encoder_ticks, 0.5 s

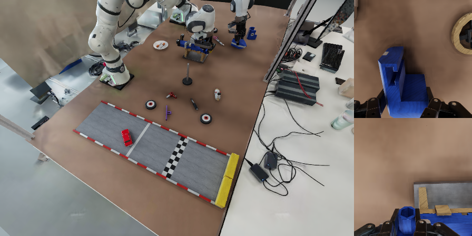R joints 25 32 18 -106 5 146 123, 487 -35 115, -2 27 -96, -100 -6 0, 29. L joints 19 48 -38 -104 56 150 143, 669 326 45, 26 -6 -96, 26 96 1, 61. Camera 846 -1128 869, -28 48 -83, 87 49 -2
2331,2413,2257,845,2102,3711,3450,29,2262,2590,1615,862,2680,3758,3678,61

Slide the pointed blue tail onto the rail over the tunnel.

2334,2420,2258,852,2100,3704,3450,0,2267,2588,1612,855,2677,3759,3680,22
